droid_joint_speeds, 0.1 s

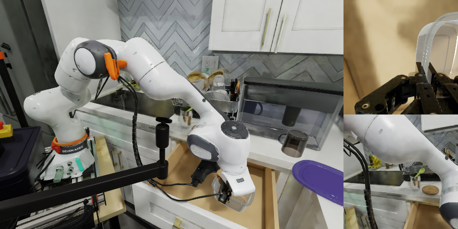R joints -48 41 0 -95 20 141 1, 494 -496 117, 20 7 -98, 88 42 21, 9. Camera 110 -771 664, 42 80 -42, 89 -46 0

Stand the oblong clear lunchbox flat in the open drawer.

[0.00, -0.03, 0.00, -0.04, 0.00, 0.00, -0.01, 1.00]
